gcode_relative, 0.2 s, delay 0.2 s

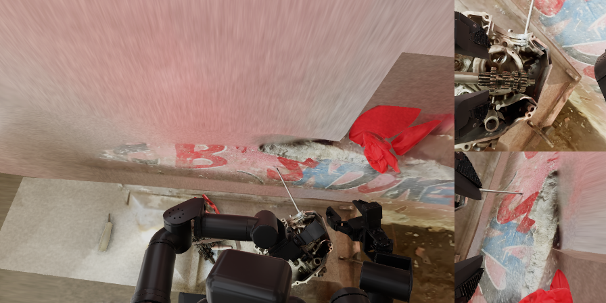R 373 -349 229, 79 18 -59, 23 -97 2, 82. L 258 -218 116, 26 -39 -88, -83 -55 0, 52. Camera 64 44 1300, 43 0 -90, -1 -100 -1

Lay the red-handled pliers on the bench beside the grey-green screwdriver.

T2 G91 G1 X20.2 Y39.0 Z2.3 A1.2 B4.6 C11.6 S57.4
